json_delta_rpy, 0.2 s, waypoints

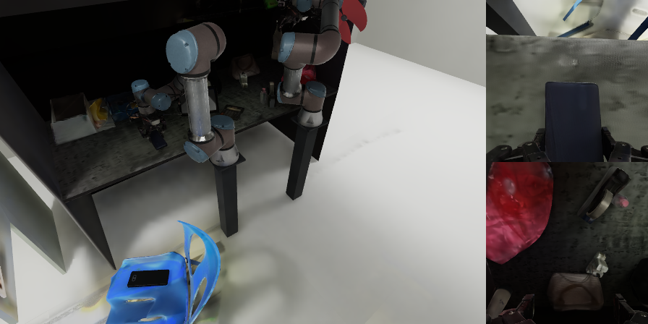R 377 -359 423, 48 1 -88, -2 100 0, 88. L 285 555 50, 0 -1 -100, -5 100 -1, 63. Camera -885 761 917, 61 -40 -69, -55 -84 0

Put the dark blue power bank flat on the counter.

{"left": {"position": {"x": -0.7, "y": 0.1, "z": -0.9}, "rotation": {"roll": 0.0, "pitch": 0.1, "yaw": -0.1}, "grip": 0.60}}
